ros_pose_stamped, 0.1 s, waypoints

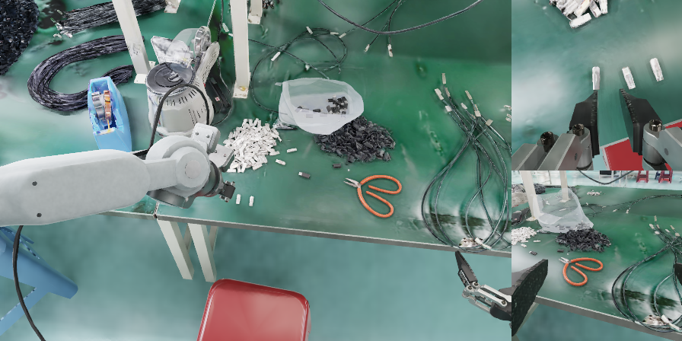R 422 -323 192, 94 27 -21, 28 -96 0, 100. L 554 147 41, 36 -11 -93, -26 -97 1, 17. Camera 109 21 835, 54 7 -84, 12 -99 0
right_pose: {position: {x: 0.4223, y: -0.3233, z: 0.1922}, orientation: {x: -0.772, y: -0.108, z: -0.620, w: 0.088}}
right_gripper: {position: 0.1004}
left_pose: {position: {x: 0.5543, y: 0.1468, z: 0.0412}, orientation: {x: 0.973, y: -0.128, z: 0.187, w: 0.032}}
left_gripper: {position: 0.0174}

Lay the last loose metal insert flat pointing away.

left_pose: {position: {x: 0.5545, y: 0.1558, z: 0.0415}, orientation: {x: 0.972, y: -0.142, z: 0.187, w: 0.030}}
left_gripper: {position: 0.0177}
